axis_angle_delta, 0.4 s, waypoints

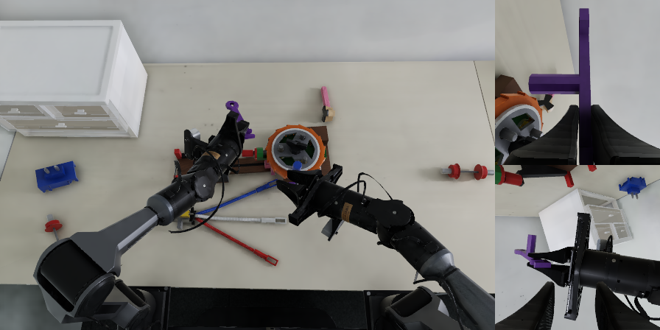R 240 -43 271, 48 79 -38, -73 60 32, 28. L 387 56 226, 82 -39 -43, 41 -14 90, 8. Camera -11 4 989, 37 5 -93, 2 -100 -4

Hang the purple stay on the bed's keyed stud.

right position: 0.0 0.0 0.0; rotation: -0.79 -0.61 -0.03 0.1; gripper: 2.9
left position: -7.6 -3.1 4.1; rotation: -0.93 0.34 0.13 28.7; gripper: 0.0
